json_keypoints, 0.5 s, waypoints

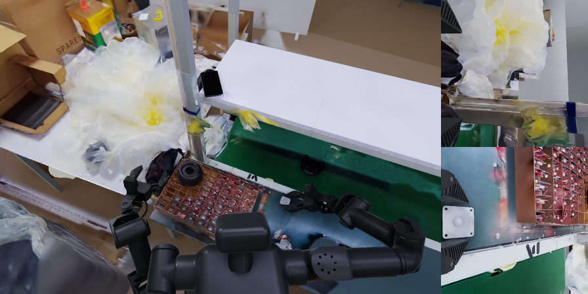R 377 -284 25, 34 65 -68, 89 -46 0, 52. L 485 337 250, 93 -26 -26, -28 -96 -3, 108. Camera -156 47 1299, 57 -1 -82, -5 -100 -2
{"right": {"points": [336.2, -361.9, 106.4, 345.2, -267.1, 25.0, 409.0, -300.2, 25.2]}, "left": {"points": [373.5, 368.2, 281.2, 467.5, 275.6, 248.4, 502.8, 398.3, 252.0]}}

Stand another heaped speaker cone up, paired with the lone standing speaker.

{"right": {"points": [331.0, -366.9, 126.1, 340.3, -271.8, 45.1, 403.9, -304.7, 45.5]}}
